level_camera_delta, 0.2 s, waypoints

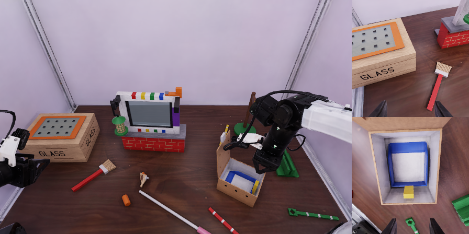R 259 522 387, -7 100 7, 54 -2 84, 39. L -425 483 384, 22 51 83, 96 5 -29, 55. Camera 663, -1 64 77, 100 1 0

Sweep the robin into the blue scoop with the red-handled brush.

R502518492494499495499 L512537492497522503488
